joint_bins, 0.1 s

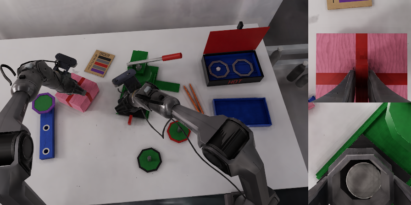R joints 49 122 -90 -8 36 19, 385 52 67, 40 24 -88, 49 -87 -2, 64. L joints -2 109 -79 -17 48 38, 432 255 100, 29 -19 -94, -50 -87 2, 12. Camera -3 0 860, 42 -3 -91, -7 -100 0

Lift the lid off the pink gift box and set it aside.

128 128 128 127 128 129 128 127 124 135 128 126 128 0
